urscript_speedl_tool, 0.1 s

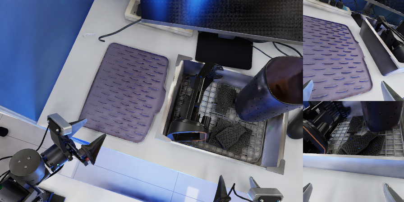R 226 683 -18, -7 40 92, 97 25 -3, 88. L -173 660 120, 68 29 68, 73 -42 -54, 88. Camera 771, -1 96 30, 100 1 0

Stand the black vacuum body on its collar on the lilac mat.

speedl(in_tool([0.000, 0.000, 0.000, 0.00, 0.00, 0.00]), a=5) # right
rq_move(0) # right
speedl(in_tool([0.099, 0.111, 0.033, -0.25, -0.43, -0.32]), a=5) # left
rq_move(19) # left
